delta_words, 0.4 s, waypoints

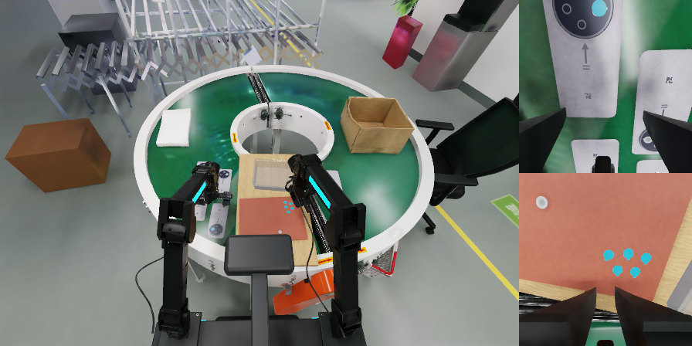R 170 808 517, 0 100 0, -27 0 96, 19. L -178 881 559, 0 99 13, -100 0 3, 83. Camera 922, 2 76 64, 100 -2 0

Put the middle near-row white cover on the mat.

R right 0 open 1 L right 23 down 21 away 5 tipnear 7 open 1
